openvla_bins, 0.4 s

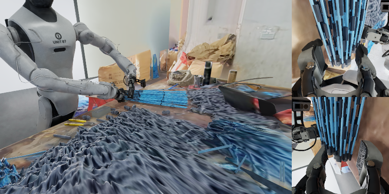R -151 -2 1160, 44 15 89, -12 99 -11, 53. L -121 -47 1269, 3 76 -64, -6 -64 -76, 53. Camera 473, 0 -93 -37

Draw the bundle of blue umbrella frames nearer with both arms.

133 125 134 128 124 127 111 128 128 128 128 128 128 110
